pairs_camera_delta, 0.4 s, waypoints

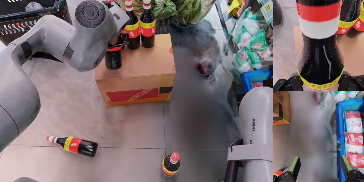R 398 25 679, 5 6 100, 100 -1 -5, 88. L -95 -188 793, 2 -4 100, 100 -1 -3, 67. Camera 987, -5 -52 -85

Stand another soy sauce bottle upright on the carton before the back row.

R: position x=+0 y=+0 z=+0 grip=+1 | L: position x=+77 y=-31 z=+8 rotation rx=+19.9 ry=+0.6 rz=-1.5 grip=-40
